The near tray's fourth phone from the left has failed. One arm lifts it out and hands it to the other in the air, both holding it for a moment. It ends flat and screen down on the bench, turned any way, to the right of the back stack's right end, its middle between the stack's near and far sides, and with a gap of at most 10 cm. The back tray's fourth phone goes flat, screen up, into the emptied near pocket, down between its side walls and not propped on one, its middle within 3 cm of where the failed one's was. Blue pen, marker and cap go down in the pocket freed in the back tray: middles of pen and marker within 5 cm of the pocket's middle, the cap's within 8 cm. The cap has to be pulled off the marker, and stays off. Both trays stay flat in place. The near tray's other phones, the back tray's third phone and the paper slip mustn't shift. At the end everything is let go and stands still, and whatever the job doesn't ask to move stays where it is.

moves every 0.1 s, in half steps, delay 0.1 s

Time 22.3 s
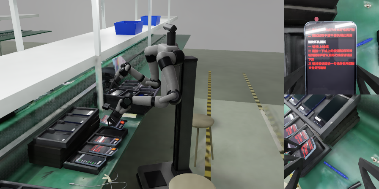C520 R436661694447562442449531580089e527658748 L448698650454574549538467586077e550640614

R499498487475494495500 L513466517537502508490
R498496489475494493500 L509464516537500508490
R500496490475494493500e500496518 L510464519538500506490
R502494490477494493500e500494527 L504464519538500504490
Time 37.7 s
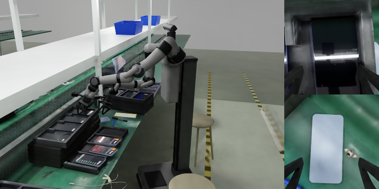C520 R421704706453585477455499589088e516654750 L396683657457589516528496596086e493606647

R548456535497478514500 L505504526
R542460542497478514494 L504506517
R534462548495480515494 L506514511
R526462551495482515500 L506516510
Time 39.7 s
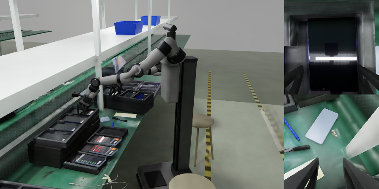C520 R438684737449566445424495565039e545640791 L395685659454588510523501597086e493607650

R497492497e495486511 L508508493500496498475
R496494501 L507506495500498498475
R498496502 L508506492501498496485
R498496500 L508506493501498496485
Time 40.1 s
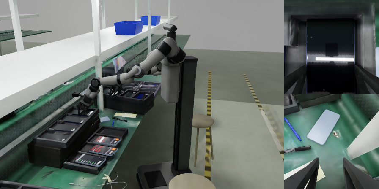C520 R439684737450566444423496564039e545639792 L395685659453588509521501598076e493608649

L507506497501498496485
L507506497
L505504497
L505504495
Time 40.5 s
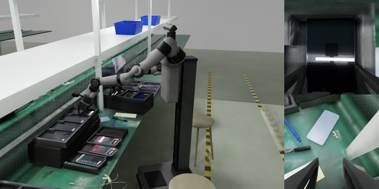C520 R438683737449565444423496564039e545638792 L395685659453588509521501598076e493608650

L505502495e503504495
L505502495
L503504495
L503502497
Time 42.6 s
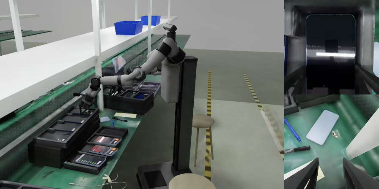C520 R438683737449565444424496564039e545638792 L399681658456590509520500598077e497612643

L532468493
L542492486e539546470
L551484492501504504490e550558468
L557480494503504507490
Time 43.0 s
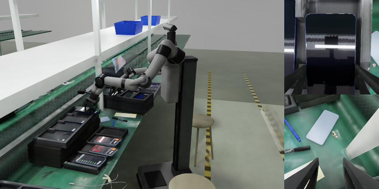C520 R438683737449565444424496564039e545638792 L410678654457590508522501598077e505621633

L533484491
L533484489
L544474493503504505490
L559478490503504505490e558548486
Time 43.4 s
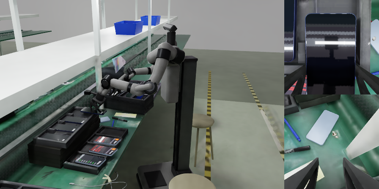C520 R438683737449565444424496564039e545638792 L420677651457590509523501597077e515630628

L537488490e540540503
L535490497
L545480500505506505490
L557476490503504507490
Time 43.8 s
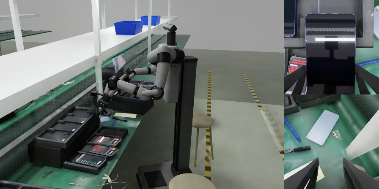C520 R438683737449565444423496564039e545638792 L431678647457590509523501597077e525637625

L537484492e537522498
L537488498503504505490e538522502
L546486498505504505490
L551484491503504505490
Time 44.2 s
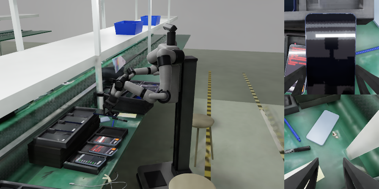C520 R438683737449565444423496564039e545638792 L442678644457590510525501597077e535642623

L539516492
L528540504503504505490
L513532507503504505490
L500534510503504505490
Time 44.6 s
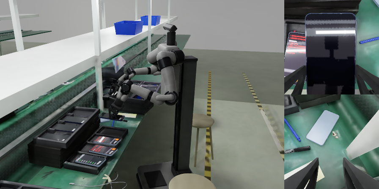C520 R438683737449565444423496564039e545638792 L452685640458590509525502597077e545643619

L485540511503502507490
L485552513503502507490
L487528512503502505490
L485520513503502505490
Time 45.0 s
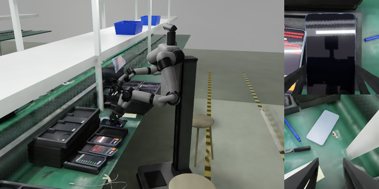C520 R438683737449565444423496564039e545638792 L452697640458590509525502597077e548643619

L478518516505502507490e497510516
L476520515505502507490e496510518
L479516520505502507490
L480500518505502507490
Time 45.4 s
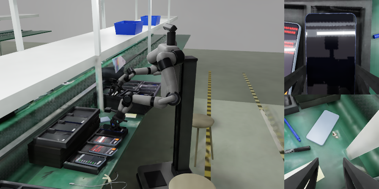C520 R438683737449565444423496564039e545638792 L453706639458590508525502597077e549644620

L475494519505504507490
L469492518504502509490
L471490518505502507490
L472488516505502507490
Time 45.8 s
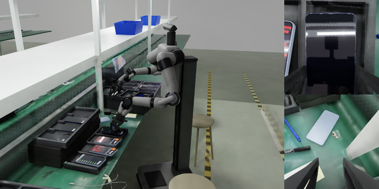C520 R438683737449565444423496564039e545638792 L452710640458591509525502597077e548645621

L469486518504504509490
L467486519504504509490
L467488519504502509490e488506516
L469482518504502509490e491506514
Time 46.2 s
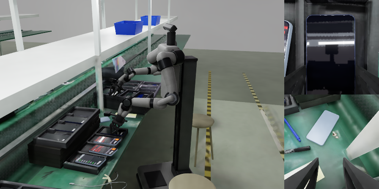C520 R438683737449565444423496564039e545638792 L451712640459591509526502597077e547645622

L473478519504502509490
L481480514505500507490
L479478514505500507490
L479478514505502507490
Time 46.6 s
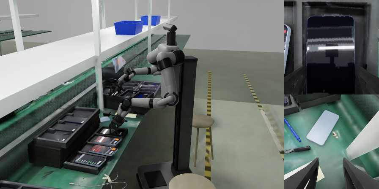C520 R438683737449565444423496564039e545638792 L450713641458590509526502597077e546646623

L479478514505502507490
L486484509503500505490
L489486506
L491488504
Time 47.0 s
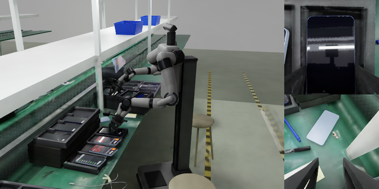C520 R438683737449565444423496564039e545638792 L449712642457590511526501597077e546646624

L494490499
L494492499
L496494499
L498496500
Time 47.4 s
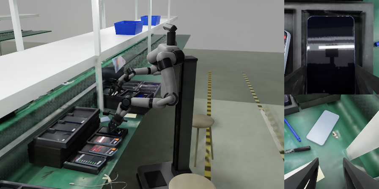C520 R438683737449565444423496564039e545638792 L448711642456589511526501597077e546646624

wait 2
L498500502500502502490
L497504503501502504490
L500510502
L504518501500502502490
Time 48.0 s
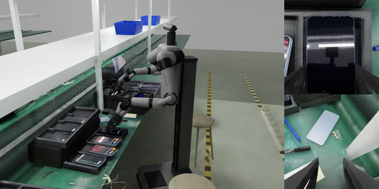C520 R438683737449565444423496564039e545638792 L446710643453587512526501597077e546646624

L508522502
L510522502
L511520505
L509514506
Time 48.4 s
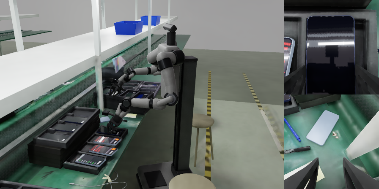C520 R438683737449565444423496564039e545638792 L445712641451586511526502597077e546646624

L509512506
L511510506501502496514
L511510506501502496510
L511510506501502496507
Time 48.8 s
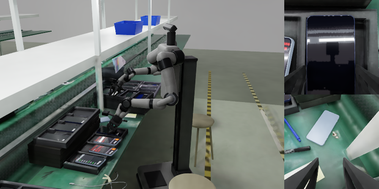C520 R438683737449565444423496564039e545638792 L445712642451586512526502597082e546646624

L507508504
L506504501
L506502501
hold
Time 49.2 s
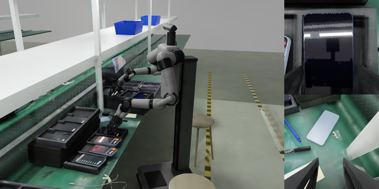C520 R438683737449565444423496564039e545638792 L446713642452587512527502596086e546646624

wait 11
L500500502
L501502504
L501500504500500500475
L502500502500500500475
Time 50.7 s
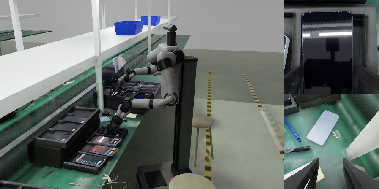C520 R438683737449565444423496564039e545638792 L446714642452587512527501596081e546646624

L501500504500500500485
L501500504500500500485
L501500504500500500485
L507500504
L512500503
L514506501499500494490
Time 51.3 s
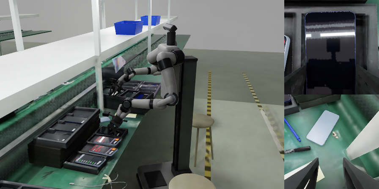C520 R438683737449565444423496564039e545638792 L447714642452587512527502596077e546646624

L509510498498500489490
L502502498498500491490
L499498496
L499496496
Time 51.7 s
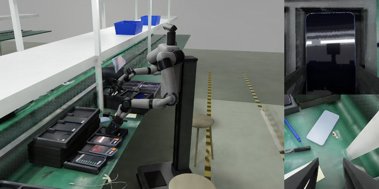C520 R438683737449565444423496564039e545638792 L448715643455589511527501596077e546646624

L501498496
L501498496
L501498496
L501498496
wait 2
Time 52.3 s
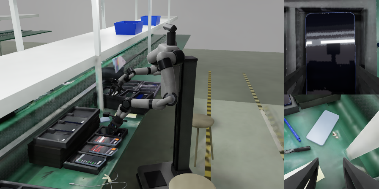C520 R438683737449565444423496564039e545638792 L448715643456589511527501596077e545646624

hold
L500498498500500500514
L500498498500500500510
L500498498500500502507
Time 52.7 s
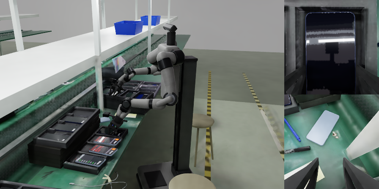C520 R438683737449565444423496564039e545638792 L448715643456589511527501596082e545646624

L496494501
L496494501
L496494499
L496494499
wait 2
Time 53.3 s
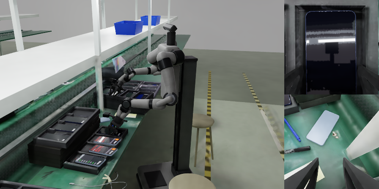C520 R438683737449565444423496564039e545638792 L448715643456589511527501596086e546646624

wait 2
L500482500
L500466500
L502452509500506498500
L500444508498512498500
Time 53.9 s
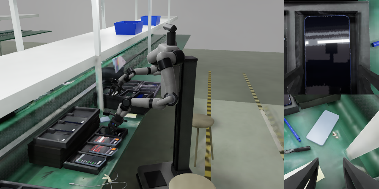C520 R438683737449565444423496564039e545638792 L449712644456589513529500596086e546645623

L497464524498526500492
L495486540500536500492
L497500542500540500491
L496502530496538499495
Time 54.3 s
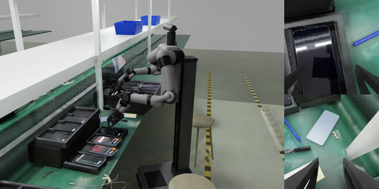C520 R438683737449565444423496564039e545638792 L449706651460589522547500588076e543640618

L492496529496538501492
L490496535498540502495
L493500533498540500492
L493498533498540500495
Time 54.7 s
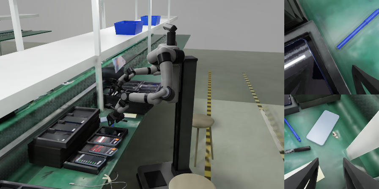C520 R438683737449565444423496564039e545638792 L449708660468589532570500572065e537633615

L490494537498538502492
L491494541500540502495
L490496545500540500492
L491498539498540500494
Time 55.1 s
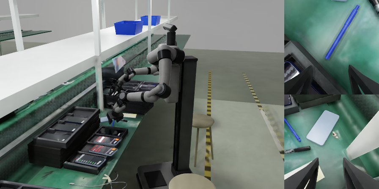C520 R438683737449565444423496564039e545638792 L449709667478589539587500549055e531628615

L491496543500540502492
L493496541500536502495
L494496525498524500500
L495496521498520500494
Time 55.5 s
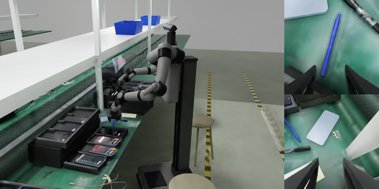C520 R438683737449565444423496564039e545638792 L448710675489589544597500525045e525626617

L494496519500520502494
L497498522500520500500
L498498518498516500500
L497496514498512500500
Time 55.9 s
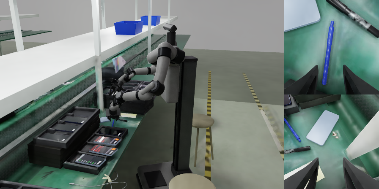C520 R438683737449565444423496564039e545638792 L448710679494589545599500513039e522626620

L497496514498512500500
L497498514498514500500
L497498516500516500500
L498496510500510502500
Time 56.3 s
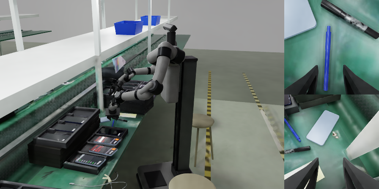C520 R438683737449565444423496564039e545638792 L447711682498589545600500504039e520626621

L498496502
L498496500
L496496499
L497498497
L497496497
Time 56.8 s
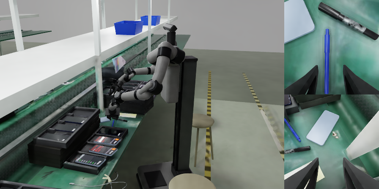C520 R438683737449565444423496564039e545638792 L448711683499589546600500502039e519626622

L498496500
hold
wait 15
L493516503
L486528507500498498500
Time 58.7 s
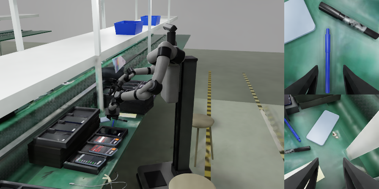C520 R438683737449565444423496564039e545638792 L447711683499589545600501501039e519626623

L487528512
L491522514
L494518509
L499516506
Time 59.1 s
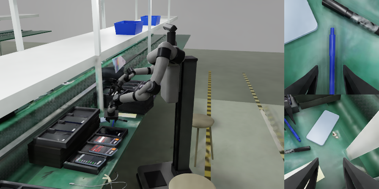C520 R438683737449565444423496564039e545638792 L445717684500590544600500501039e516628627

L500514502
L500512502
L500512502
L500510502
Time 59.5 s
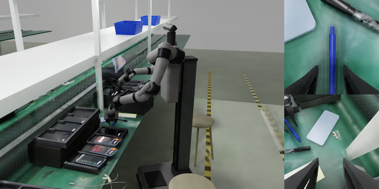C520 R438683737449565444423496564039e545638792 L445720684500590544600499501039e516629629

L502510502
L500506502500500500462
L500500502500500500462
L502500500502500498478
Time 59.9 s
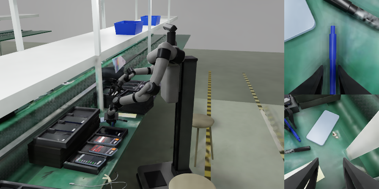C520 R438683737449565444423496564039e545638792 L445721685500590544600499501016e516630630

L502500500502498500493
L500500500502498500493
L502500498502500498493
hold
hold
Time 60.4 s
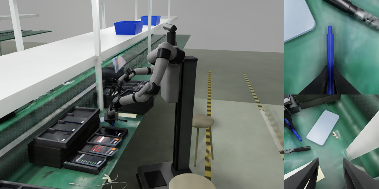C520 R438683737449565444423496564039e545638792 L445721685500590544600499501009e516630630

hold
hold
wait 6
L498470498500498500493
L497440493500496500493
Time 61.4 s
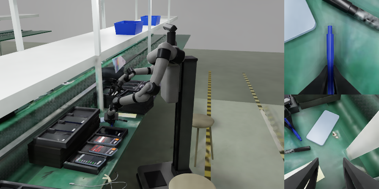C520 R438683737449565444423496564039e545638792 L445721685500589545600499501008e516630630

L481422486500482502493
L465420482500470500493
L459426481500464500493
L451424479501462504493
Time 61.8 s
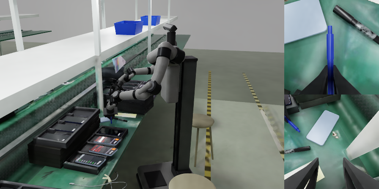C520 R438683737449565444423496564039e545638792 L442708683495589546599497517008e517627624

L450420483501462504493
L456424484502462502493
L456422486502462502493
L454422486502462502493
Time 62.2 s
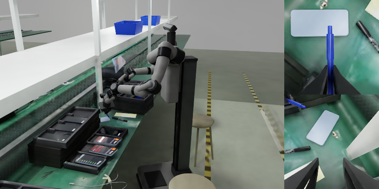C520 R438683737449565444423496564039e545638792 L433694679482588543590497544008e517625623

L453426490502462502493
L454428494502462502493
L452440494502464502493
L453450492502464500493
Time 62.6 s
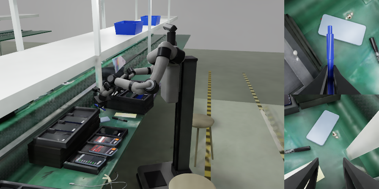C520 R438683737449565444423496564039e545638792 L423681674469588536574498568009e514626626

L451464491500462500493
L450474487498462500493
L448486487498462498493
L441490479497462497493
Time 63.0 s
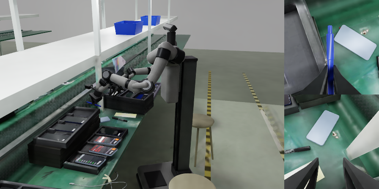C520 R438683737449565444423496564039e545638792 L413675671461588527552497585009e508628636

L441494479494462499493
L440492483494464499493
L460484495496480501493
L468494505497492503493
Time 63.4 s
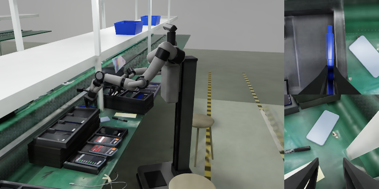C520 R438683737449565444423496564039e545638792 L403677665459590514527498596009e501626649

L470512498495492503493
L475518494496492501493
L476508497496494501493
L480492500
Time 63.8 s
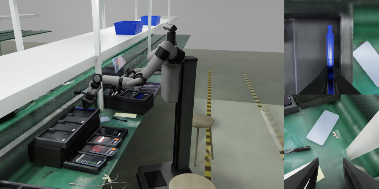C520 R438683737449565444423496564039e545638792 L399682665459590511522498598009e497622654

L485490501
L490498498
L493502496
L493504494
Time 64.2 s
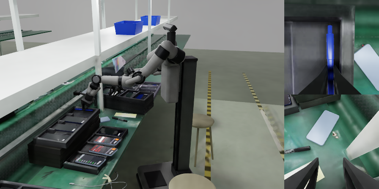C520 R438683737449565444423496564039e545638792 L397684666458590511521499598009e496619656

L493502496
L493498496
L493498494
L495496495
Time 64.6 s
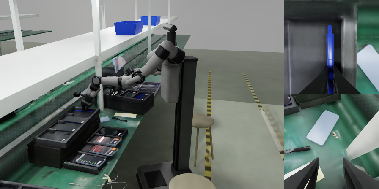C520 R438683737449565444423496564039e545638792 L397686666458590510521499598009e495619657

L497494493
L497494495498500502515
L497494495498500502515
L498494498498500502512
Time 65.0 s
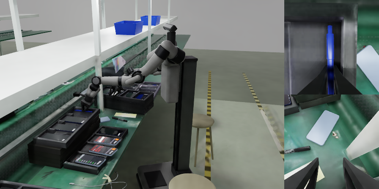C520 R438683737449565444423496564039e545638792 L397686666457590510521499598015e495618657

L499494496
L499498494
L499496496
L498494498
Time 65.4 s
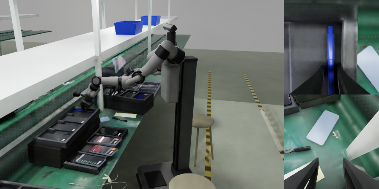C520 R438683737449565444423496564039e545638792 L396686665457590510521499598021e495619657

L498496498
hold
L500496498
hold
hold
L499496504
L499498504
L499496504
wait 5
L500484500
L500470500
